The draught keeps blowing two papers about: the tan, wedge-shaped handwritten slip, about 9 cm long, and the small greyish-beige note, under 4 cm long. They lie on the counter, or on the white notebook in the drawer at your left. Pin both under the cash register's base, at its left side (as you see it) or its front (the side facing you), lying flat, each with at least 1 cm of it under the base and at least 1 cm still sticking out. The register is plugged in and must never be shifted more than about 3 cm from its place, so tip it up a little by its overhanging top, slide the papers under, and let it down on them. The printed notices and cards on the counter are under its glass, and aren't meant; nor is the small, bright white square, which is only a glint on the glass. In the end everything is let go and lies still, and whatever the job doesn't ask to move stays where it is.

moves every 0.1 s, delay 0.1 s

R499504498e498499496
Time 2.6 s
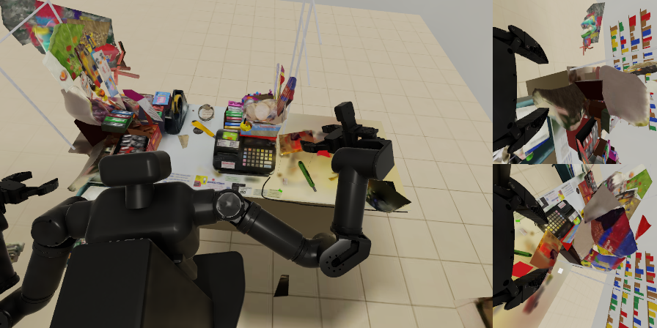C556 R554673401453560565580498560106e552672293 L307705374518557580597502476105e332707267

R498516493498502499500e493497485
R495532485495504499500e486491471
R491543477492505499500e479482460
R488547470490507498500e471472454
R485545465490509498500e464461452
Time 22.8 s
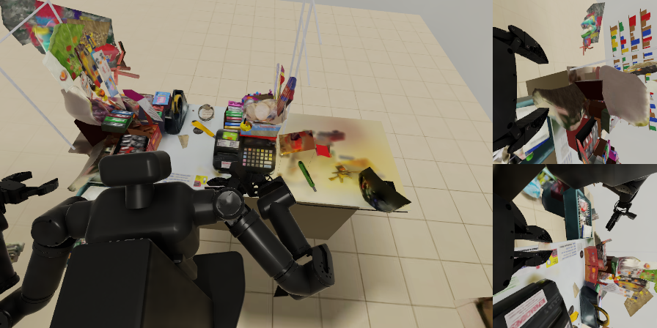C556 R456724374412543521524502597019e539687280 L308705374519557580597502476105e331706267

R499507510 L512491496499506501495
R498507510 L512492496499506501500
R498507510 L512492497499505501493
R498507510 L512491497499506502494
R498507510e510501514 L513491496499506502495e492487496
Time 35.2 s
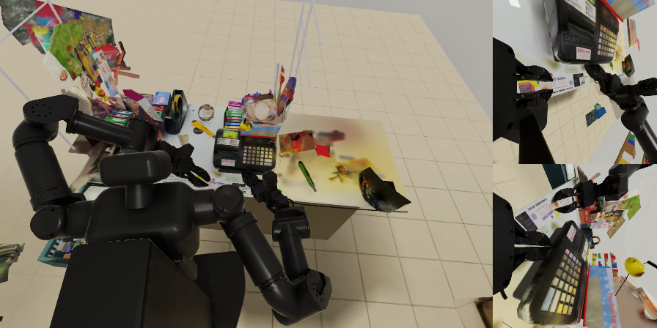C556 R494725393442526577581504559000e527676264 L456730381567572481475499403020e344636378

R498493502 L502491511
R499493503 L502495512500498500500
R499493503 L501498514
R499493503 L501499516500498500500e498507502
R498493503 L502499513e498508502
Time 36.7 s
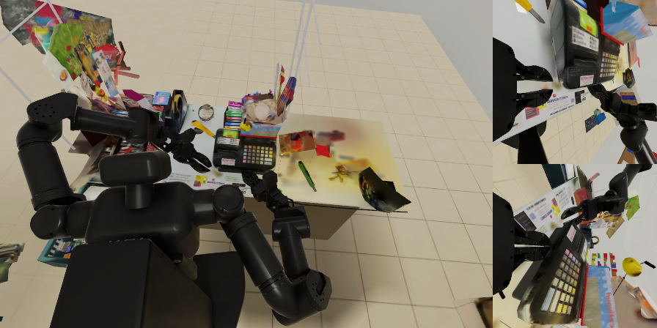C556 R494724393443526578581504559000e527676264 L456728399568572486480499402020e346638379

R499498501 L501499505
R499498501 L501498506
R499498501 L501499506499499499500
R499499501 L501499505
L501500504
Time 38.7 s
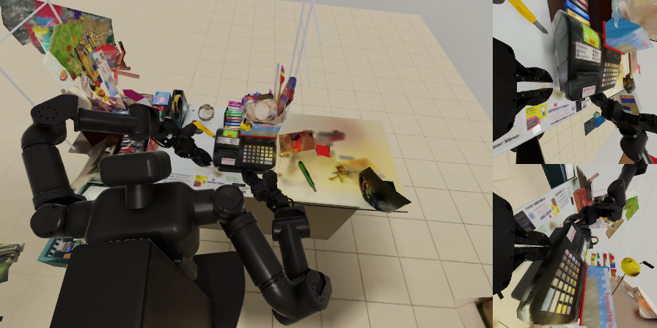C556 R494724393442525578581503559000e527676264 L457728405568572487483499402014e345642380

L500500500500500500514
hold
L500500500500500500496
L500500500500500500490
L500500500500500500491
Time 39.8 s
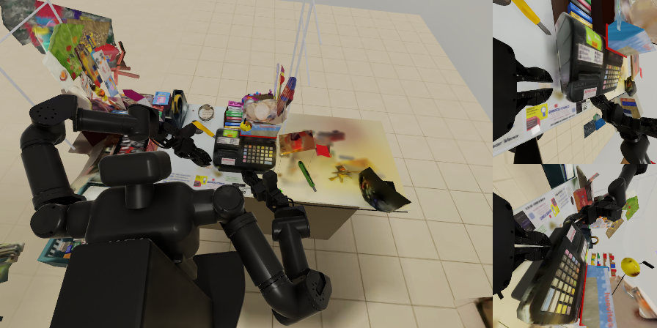C556 R494724393442525578581503559000e527676264 L454729406567574493491499400014e344641379

L488502499501491503500
L487504500501490504500
L491504500500494503500
L496505498
L497508499
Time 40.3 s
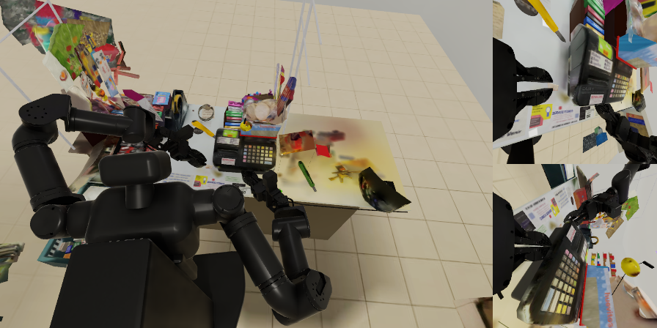C556 R494724393442525578581503559000e527676264 L450730407564577502503500400014e342639378

L499509499
L501507499
L505504499500499499500
L507503499
L508503498499500499500
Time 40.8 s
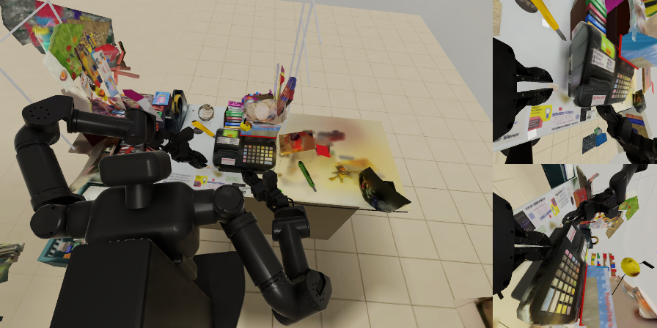C556 R494724393442525578581503559000e527676264 L452732407565576503504500400014e342641378

L508503497499500498500
L508503497
L508503497500500499500
L508503497
L508503498499500499500
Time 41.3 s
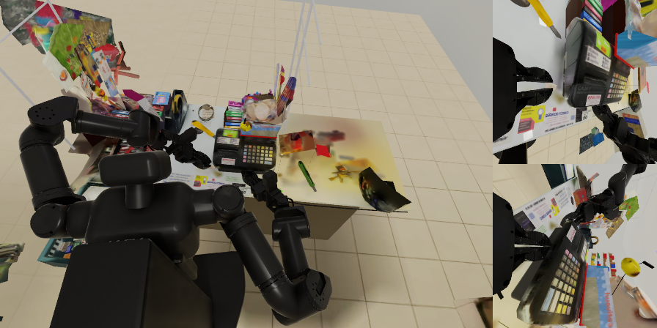C556 R494724393442525578581503559000e527676264 L456732406567574503503500400014e344643380

L508503498499500498500
L508503498
L508503498
L509503497500500499500
L508503498e501511503
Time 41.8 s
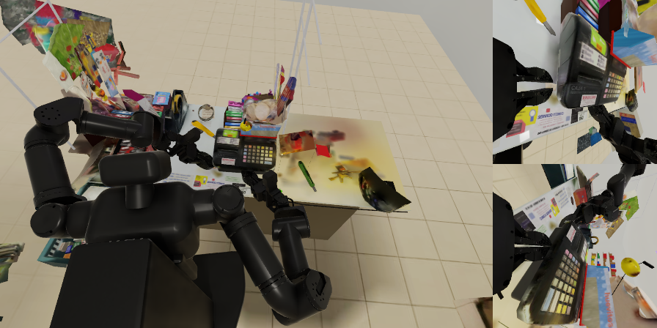C556 R494724393442525578581503559000e527676264 L462732406570572502503500400014e346645381

L508503498499500498500e501512503
L504503498
L500503499
L497500500
L496496500
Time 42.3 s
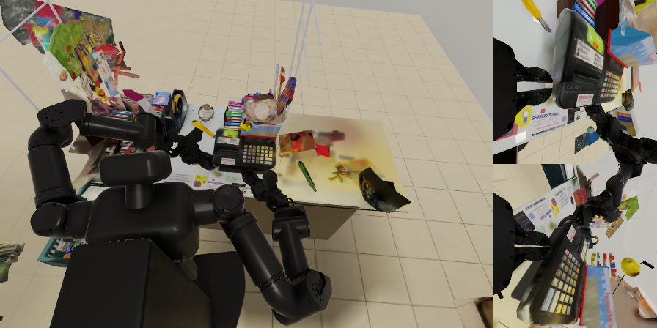C556 R494724393442525578581503559000e527676264 L463732405571570502503499400014e346647381

L494493501500499501540
L494490501500499501540
L493489503500497501540
L492488504500495501534
L491488505500494501523
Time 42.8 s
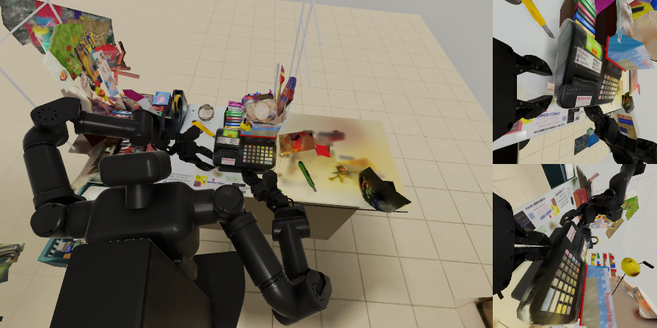C556 R494724393442525578581503559000e527676264 L460728407570571505508499400062e344644380

L492488505500495501513
L495493503500497501505
L494493503500496501500
L492491504500495501500
L491488505500495501500
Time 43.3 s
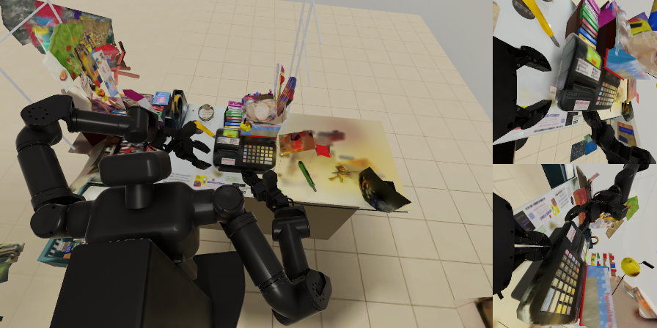C556 R494724394442525578581503559000e527676264 L456723409568573511517499401075e342640378

L491488505500494501500
L494493503500496501500
L495493502500497501500
L493491503500496501500
L491488506501495501500
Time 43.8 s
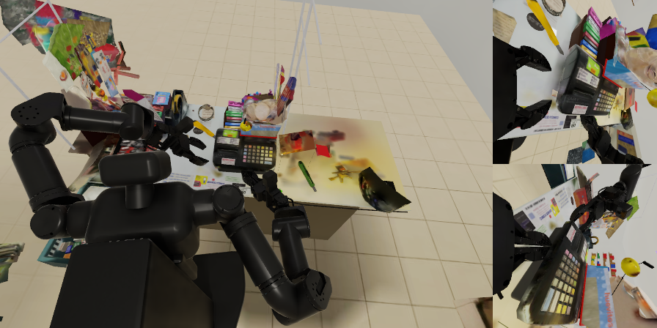C556 R494724394442525578581503559000e527676264 L453719411566574516524499403075e340637376

L491488506500494502500
L495493502500496501500
L495492503501497500500
L492491504500495501500
L490489506500494502500
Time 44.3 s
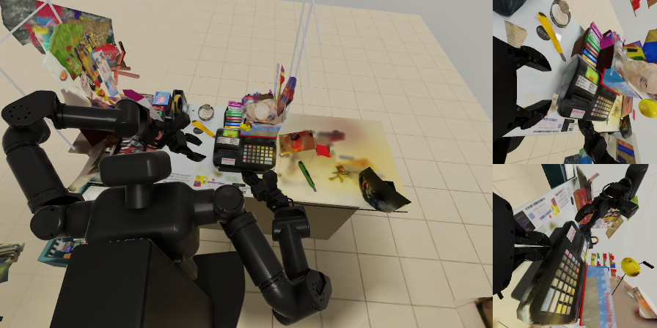C556 R494724394442525578581503559000e527676264 L449715414563575522533500406075e338634374

L491488505500495501500
L494493503500497501500
L498497500
hold
hold
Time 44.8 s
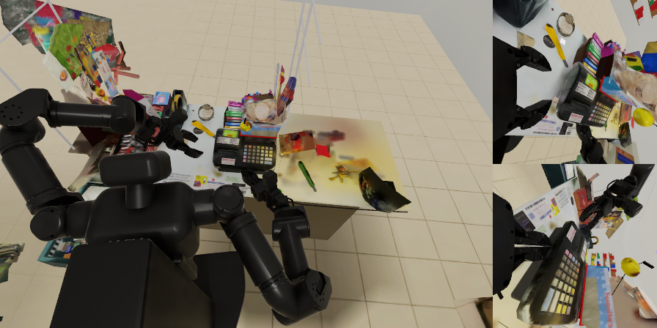C556 R494724394442525578581503559000e527676264 L447711415561576525537501407075e337632372

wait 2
L501500501500498499500e500501500
L502501507499494498500e502502502
L502502515498487497500e504502503
L500506524497481498500e507503505
L495509530496476499500e509504506
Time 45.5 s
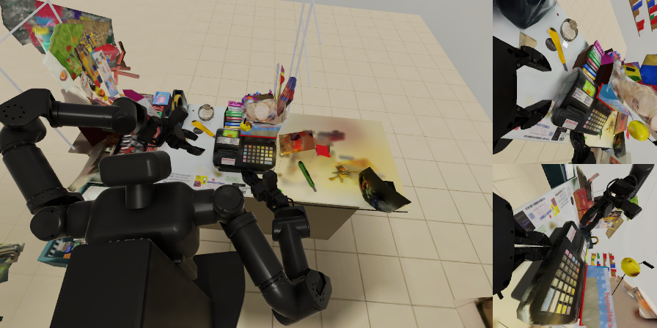C556 R494724394442525578581503559000e527676264 L447712421558574534553497415075e338632373

L487513534496471500500e510505506
L477517534495468503500e509505506
L468522529493468505500e510505506
L462524523493469507500e509505506
L458524516493471509500e509504505
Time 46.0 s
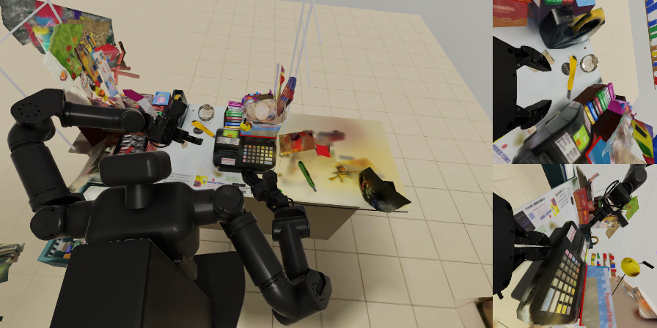C556 R494724394442525578581503559000e527676264 L434720435528581551590496457075e343634376

L462521509493475509500e508504504
L469516504495481507500e506503503
L481511502497489504500e503502502
L491506500498496502500e501501501
L497502501
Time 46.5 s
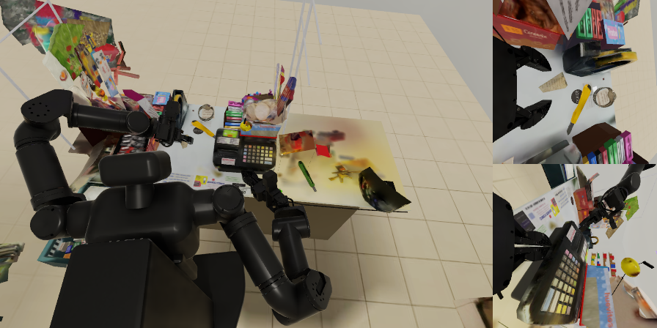C556 R494724394442525578581503559000e527676264 L422727437506587549599503483075e346635378

L499501501
hold
hold
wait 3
L500502504500500500460
L501503507500500500460
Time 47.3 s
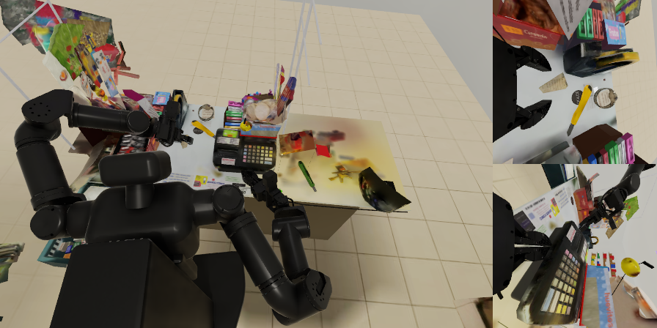C556 R494724394442525578581503559000e527676264 L421727437505587548599503484067e346636378

L502504507500500500460
L502504507500500500476
L502505508500500500487
L501506508500500500494e501510504
L501506505e499511503
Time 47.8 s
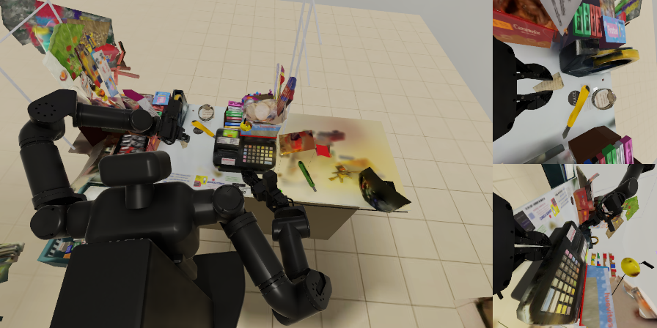C556 R494724394442525578581503559000e527676264 L422729441505587548599503484025e348637380

L501505503
L500504502
L500505501
L501506500
L500506500
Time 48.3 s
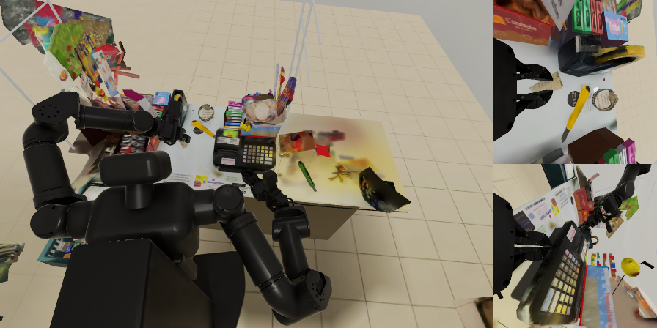C556 R494724394442525578581503559000e527676264 L422731442505587549599503484025e348640380

L500505500
L499505499e497507501
L504505494500507500500e494506500
L508505489500514499500
L507505488499512499500
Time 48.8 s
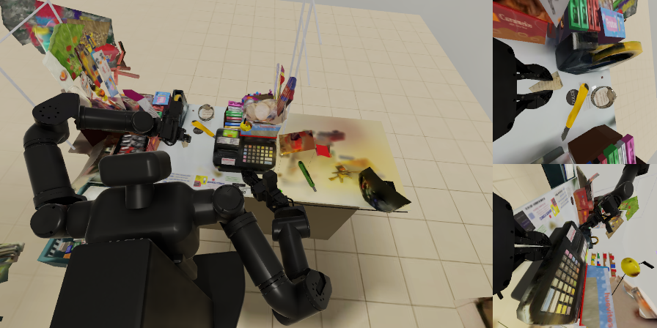C556 R494724394442525578581503559000e527676264 L425731442511586550597502476025e347642380

L507505487499513499500
L509505487500516499500
L506505488499512499500
L506505488499512499500
L508505487499515499500
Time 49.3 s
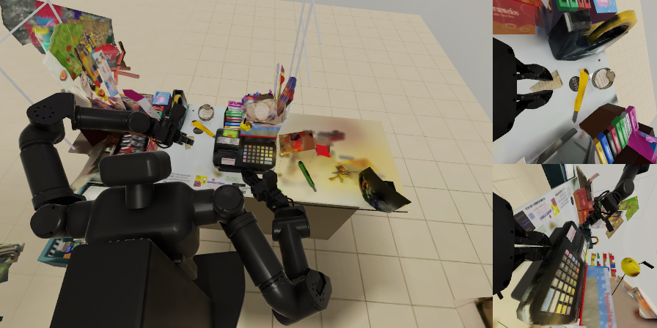C556 R494724394442525578581503559000e527676264 L429731439524585547589500455025e345641379

L506505488499512500500
L506505488500512500500
L508505487500515499500
L505505488499511499500
L505505489499511499500
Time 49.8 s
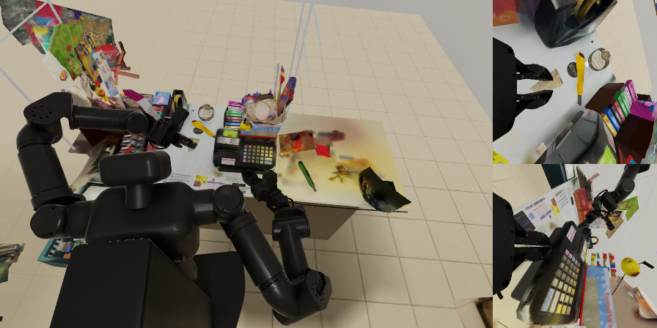C556 R494724394442525578581503559000e527676264 L434731435536583542577498436025e344640379

L508505486499515499500
L505505488499512500500
L504505490500512500500
L507505488500515499500
L504505490500511500500
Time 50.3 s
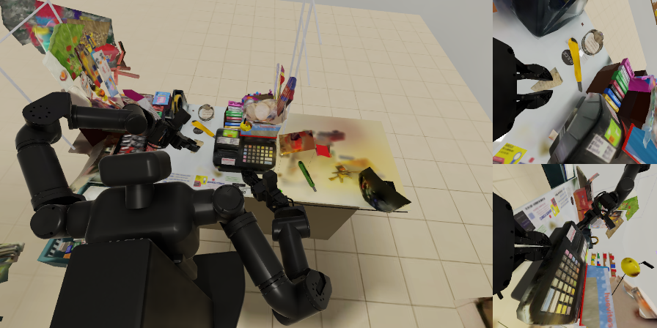C556 R494724394442525578581503559000e527676264 L440731431548581532559497419025e343640379

L504505491500511500500
L507505488500515499500
L505505490499511500500
L505505491499511500500
L507505489500513500500e501507502
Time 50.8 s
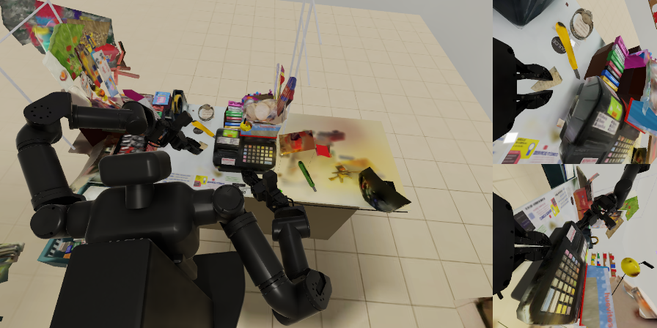C556 R494724394442525578581503559000e527676264 L444731427556580522541497409025e344640379

L505505491500511500500e500507502
L505505490499511499500
L505505490499511499500
L505505491500510500500
L504505492500508500500
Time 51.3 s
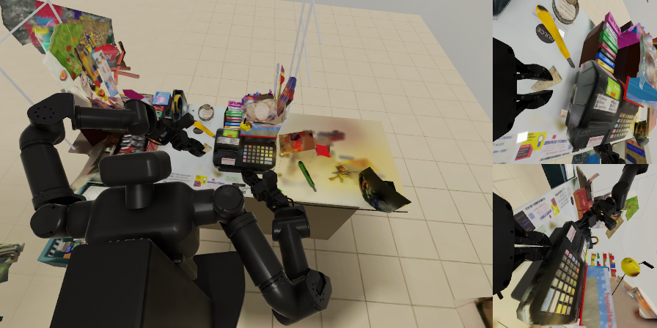C556 R494724394442525578581503559000e527676264 L448731424561579512522498402025e345642380

L503505493500508500500
L502505493499507500500
L502505494499507500500
L502505494500506500500
L501505495500505500500
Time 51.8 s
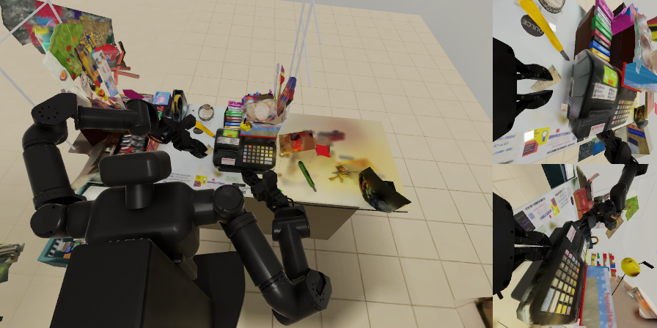C556 R494724394442525578581503559000e527676264 L450732422563577505510499401025e346642380

L501505494499505500500
L500505495499504501500
L500505495500504501500
L500504495500504501500e499507501
L500505495499504501500e499508502
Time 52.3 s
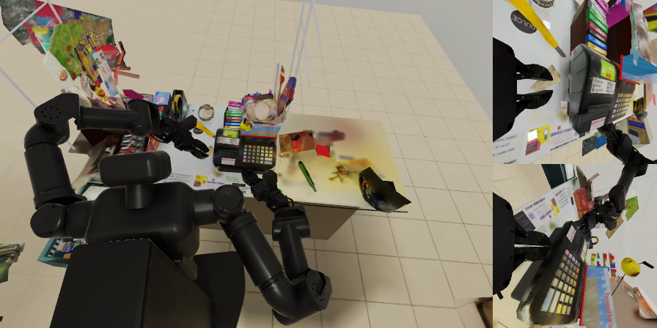C556 R494724394442525578581503559000e527676264 L452732421564577501502500400025e347643381

L500504495499504500500
L500504495499504500500
L500504495499504500500
L500505496500504501500
L501505496500504501500
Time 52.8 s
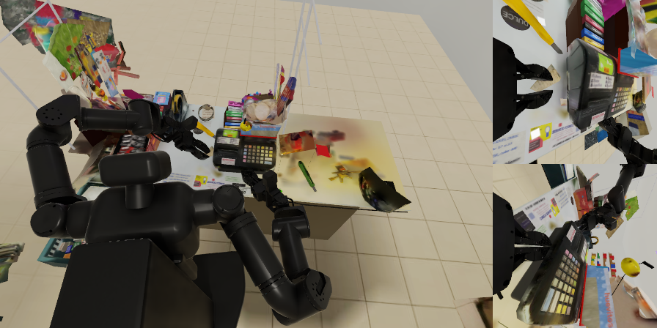C556 R494724394442525578581503559000e527676264 L453732420564576497496499400025e347645382

L501504496500504500500
L500504496500504500500
L499504497
L498504497
L498504497e498505501
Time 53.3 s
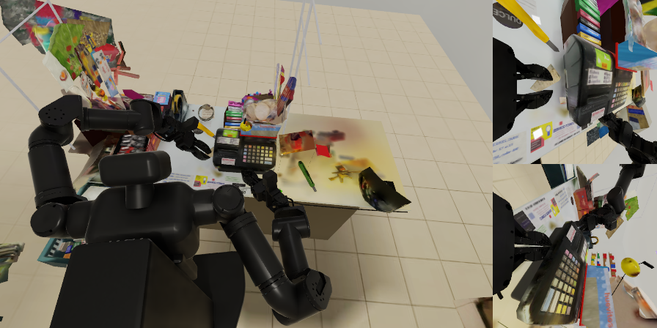C556 R494724394442525578581503559000e527676264 L454732419565576494491500400025e348646382

L498504498
L497504497
L497504498
L497504498
L497504498
L497504498
L497504498
L497504498
L497504498
L497504498
L497504498
L502504497
L507504497
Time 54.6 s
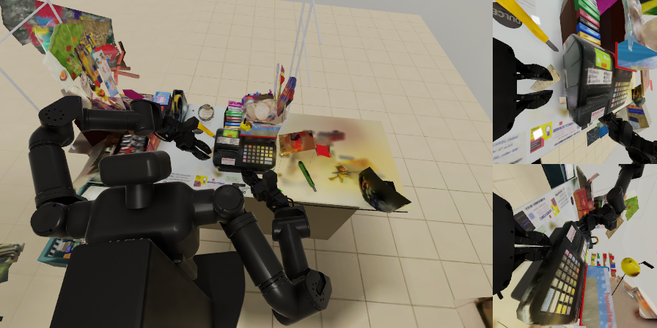C556 R494724394442525578581503559000e527676264 L454732419565576494491500400024e349647382

L510504497499500500500
L511504497
L511504497499500499500
L511504496e505510503
L510504497499500499500
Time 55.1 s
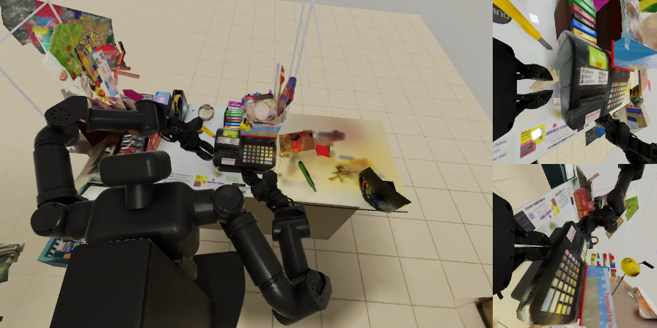C556 R494724394442525578581503559000e527676264 L460732418566575494491500400024e352648383

L511504496
L507504497
L502504498
L499500499
L499497499
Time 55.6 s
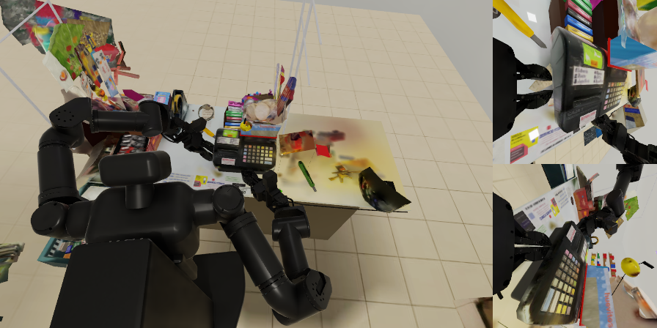C556 R494724394442525578581503559000e527676264 L463732418567574493491499400024e353650384

L497492498500500500540
L496488498500500499540
L493485499500500497540
L492485499500500497529e483501496
L493488500500500497518
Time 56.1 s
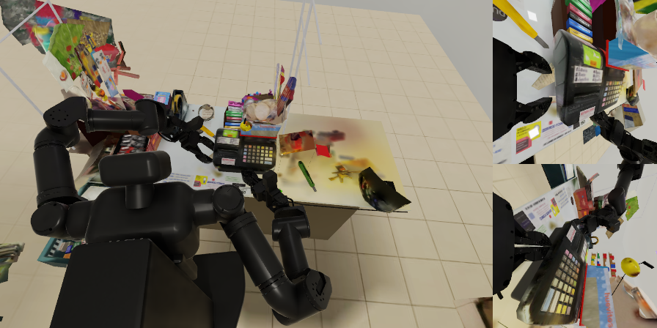C556 R494724394442525578581503559000e527676264 L459728417568573493491498400074e349649383

L495487499500500497509
L493487498
L494487499501500497500
L494487499501500497500
L492487499500500497500
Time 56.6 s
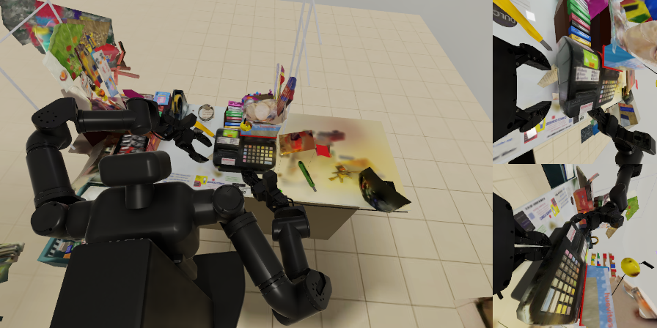C556 R494724394442525578581503559000e527676264 L456724416570571493492498400080e343649381

L494487499
L497491500
L501494500
L502495500
L502496501
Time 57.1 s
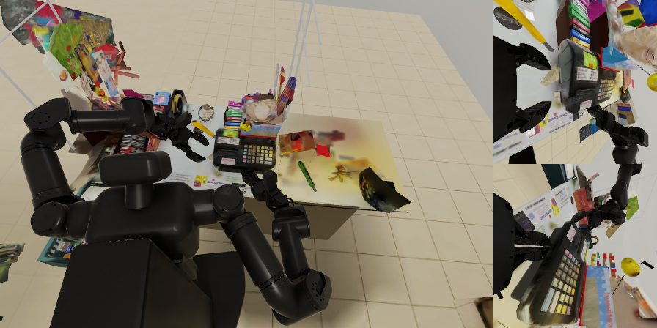C556 R494724394442525578581503559000e527676264 L454722415571570493491498400080e340648379

L502496501
L502496501
L502496501
L502496501
L501496501
L501498500
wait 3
R500503500
R500505499
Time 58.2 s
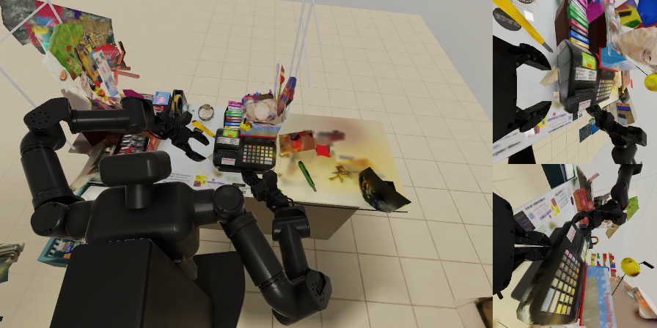C556 R493724394442525578581503559000e527677264 L454721416571570493491499400080e340648379

R501507499
R501508499
R501508499
R501507499
R501508499
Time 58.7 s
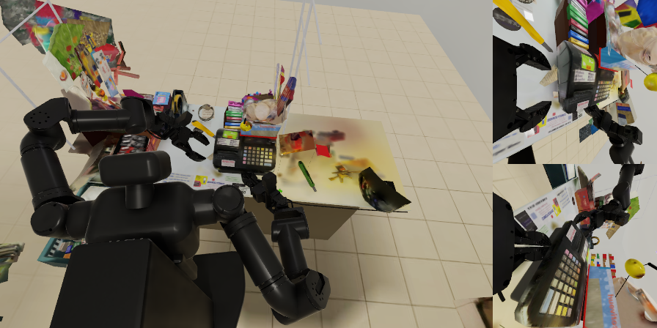C556 R493726393442524578581503559000e527678264 L454721416571570493491499400080e340648379

R501509498
R501509498
R501509498
R502509495
R502510491
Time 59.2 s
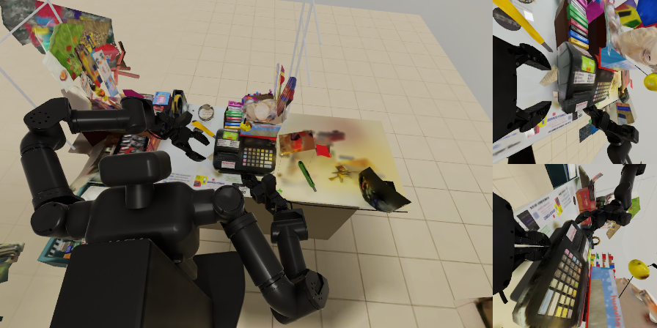C556 R493728393442523578580502559000e526679264 L454721416571570493491499400080e340648379

R503509486
R504509483
R505509484497501499500
R505508484497501499540
R505506484497500500540
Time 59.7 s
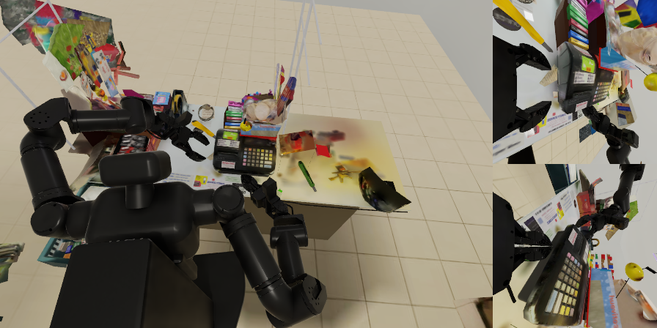C556 R493728388442523578580502559007e524676262 L454721416571570493491499400080e340648379

R505506485497500500540e502484497
R507503485497499499534e505481499
R506502484497498499523
R506501487497498499513
R507500488497499500505
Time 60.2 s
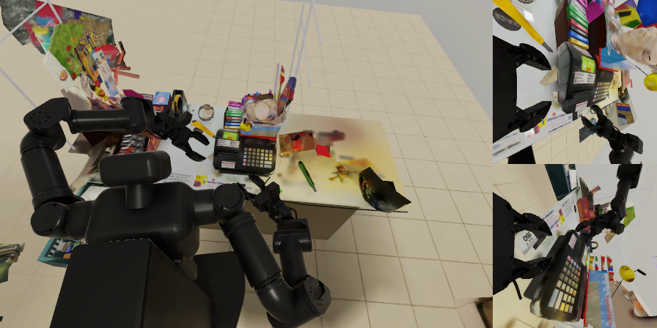C556 R495725382439523576578502562059e524670260 L454721416571570493491499400080e340648379

R507498487498498499500
R506501489e505484501
R506501490497499499500e507482502
R506500487496497500500
R505501490497498500500
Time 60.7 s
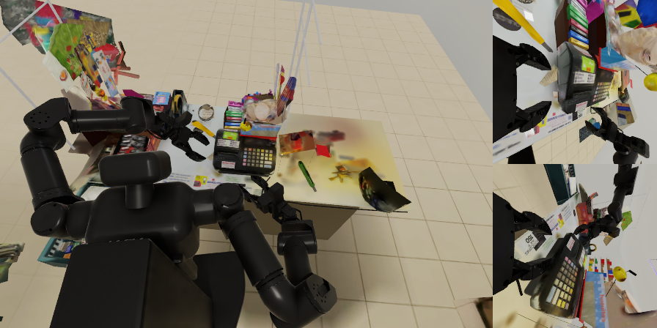C556 R496720378436522573575502566059e525664260 L454721416571570493491499400080e340648379

R505505494
R503507496
R503507496
R504507496
R504507496
R503507496
R503507496
R503507496
R503507497
R503507497
R503506497
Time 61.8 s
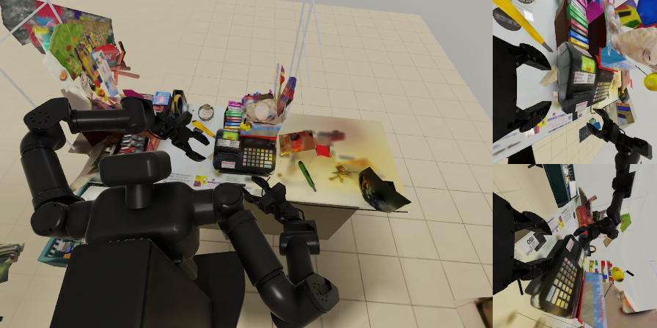C556 R497720378435523573575502566059e525662260 L454721416571570493491499400080e340648379

R503506497
R502505497
R502505498
R502505498
R501505498
R501505498
R502505498
R502504498
R502504498
R502505498
R501505498
R501505498
R501505498
R502505498
R502504498
R501503498
R501503498
R501503499
R501503499
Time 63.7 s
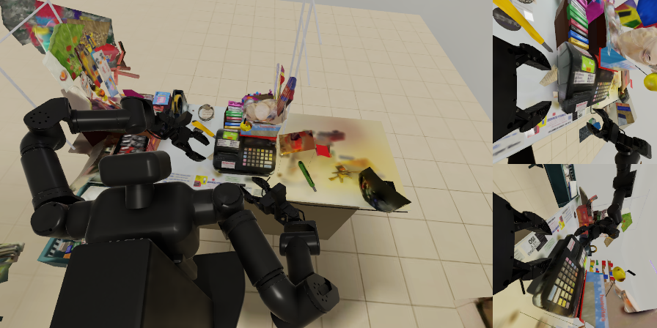C556 R497721377436524573575502566059e525662260 L454721416571570493491499400080e340648379

R501503499
R501503499
R501503499
